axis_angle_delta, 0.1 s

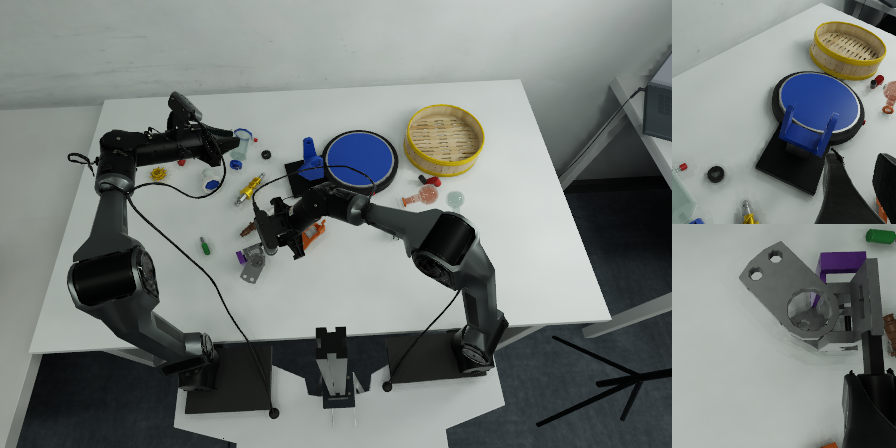R 253 131 102, 5 55 -83, 89 35 28, 16. L 413 198 276, 47 -75 -46, -80 -58 13, 20. Camera -144 -4 924, 46 -1 -89, -6 -100 -1

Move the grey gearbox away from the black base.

right position: 0.1 0.2 -0.7; rotation: 0.31 -0.65 -0.69 0.2; gripper: 0.0
left position: 0.0 0.0 0.0; rotation: 0.65 -0.37 0.66 0.1; gripper: 2.1
